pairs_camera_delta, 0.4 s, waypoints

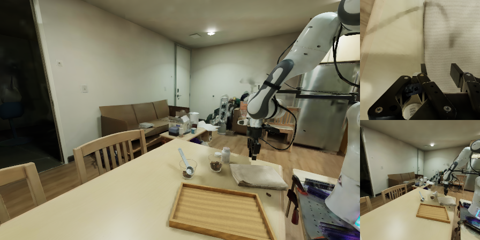R 401 203 778, -2 99 10, -17 9 -98, 43. Camera 437, 1 -97 -23

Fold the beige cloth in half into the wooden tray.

position x=-4 y=+47 z=+13 rotation rx=+0.5 ry=-1.7 rz=+0.0 grip=+1
